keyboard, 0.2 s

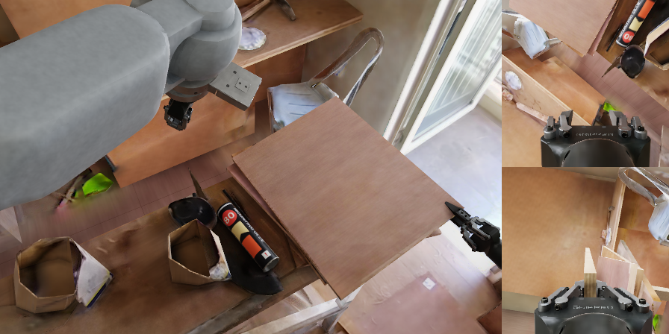R 474 770 458, -54 1 84, 13 99 7, 17. L -110 465 480, -16 84 51, -43 41 -81, 60. Camera 869, 0 80 60, 100 0 0

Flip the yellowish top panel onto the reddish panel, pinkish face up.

R> d1 f18 s1 k1 j3 x17
